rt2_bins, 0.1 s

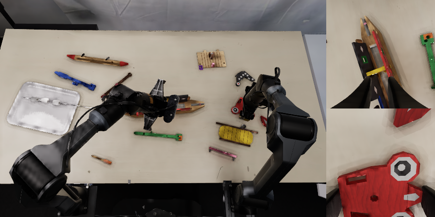R 350 -359 13, -1 1 -100, -94 33 1, 87. L 288 -18 183, 24 -46 -86, -88 27 -39, 16. Camera 7 2 933, 34 -2 -94, 0 -100 2

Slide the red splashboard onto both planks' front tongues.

0 128 128 128 128 128 128 134 128 128 128 128 128 128 212
